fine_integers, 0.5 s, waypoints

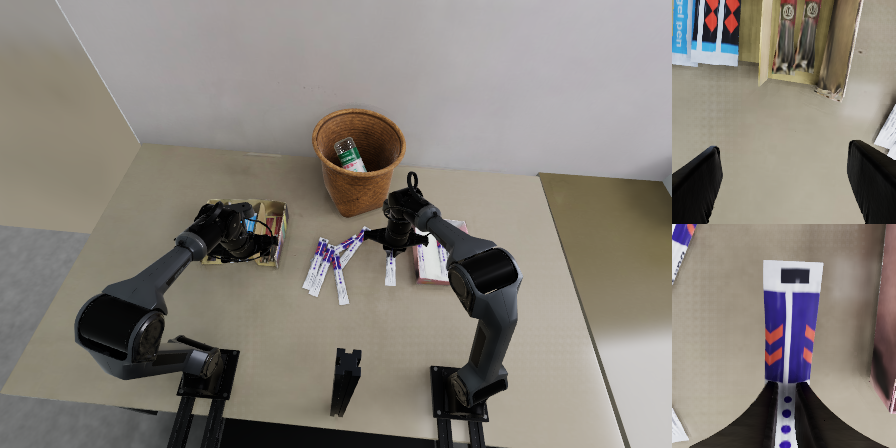R 325 -130 100, -3 -1 -100, -3 -100 1, 8. L 256 234 146, 22 -5 -97, 22 -97 10, 69. Camera -153 4 926, 56 2 -83, 8 -100 3
32508,-13001,10036,31314,-427,-400,835,25629,23369,14555,30230,3584,3276,6916

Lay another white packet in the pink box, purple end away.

39452,-26887,8697,31307,820,-175,0,25632,23368,14555,30229,3585,3276,7006
